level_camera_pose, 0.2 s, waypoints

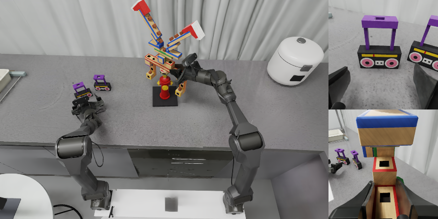R 49 620 633, -76 29 58, 61 1 80, 31. L -411 821 600, -44 34 83, 89 2 46, 99. Camera 870, 0 83 55, 100 0 0
R512655408424529558561501580031 L397705400456534583589502546099

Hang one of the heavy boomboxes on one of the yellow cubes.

R512656408424531557560502580000 L394708405456534583589503546099
